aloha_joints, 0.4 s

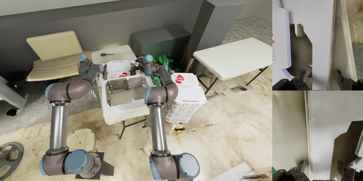R joints 94 -20 35 -129 -69 6, 948 1 24, 35 38 -85, -14 92 35, 76. L joints 95 -29 48 -121 -110 -7, 887 421 21, 22 -33 -92, -14 92 -36, 70. Camera -74 -39 958, 62 4 -79, 3 -100 -2
[1.654, -0.498, 0.836, -2.110, -1.919, -0.123, 0.79, 1.647, -0.347, 0.619, -2.258, -1.208, 0.098, 0.86]

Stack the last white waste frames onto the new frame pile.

[1.655, -0.501, 0.839, -2.112, -1.918, -0.122, 0.22, 1.647, -0.345, 0.612, -2.250, -1.207, 0.098, 0.21]
